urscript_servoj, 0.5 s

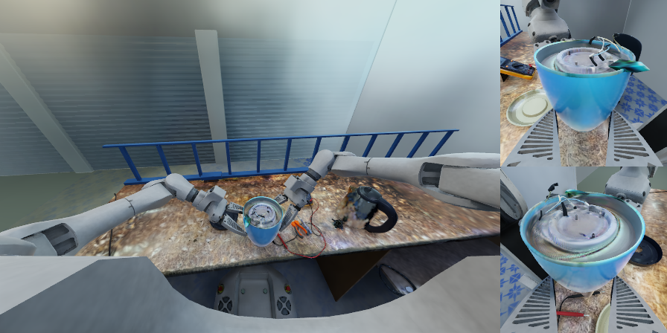R joints -17 -53 -92 -78 34 15 73, 172 -76 128, -33 64 -69, 89 45 -1, 99. L joints 60 56 44 -92 -28 -2 -70, 155 42 126, -14 -85 -51, -99 16 1, 93. Base. Camera -220 26 656, 84 0 -54, 0 -100 0
servoj([-0.2958, -0.9167, -1.6109, -1.3685, 0.5996, 0.2538, 1.2824]) # right
rq_move(44) # right
servoj([1.0521, 0.9718, 0.7717, -1.5994, -0.4961, -0.0412, -1.2212]) # left
rq_move(58) # left
set_base([0.000, 0.000, 0.0000])

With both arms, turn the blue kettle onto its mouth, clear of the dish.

servoj([-0.2970, -0.9156, -1.6058, -1.3722, 0.6094, 0.2603, 1.2812]) # right
rq_move(52) # right
servoj([1.0541, 0.9690, 0.7654, -1.6040, -0.5052, -0.0454, -1.2147]) # left
rq_move(64) # left
set_base([0.000, 0.017, -0.0486])
